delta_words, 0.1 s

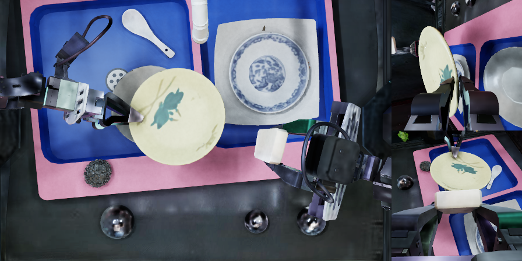R 116 569 -27, -75 64 18, 23 0 97, 36. L -98 681 16, 88 45 -15, -46 88 -5, 4. Camera 859, 1 100 -1, 100 -1 0

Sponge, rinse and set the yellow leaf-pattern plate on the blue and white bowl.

R right 1 down 3 away 1 tipaway 0 close 36 L right 16 up 3 near 2 tipaway 3 cw 7 tipright 2 close 4
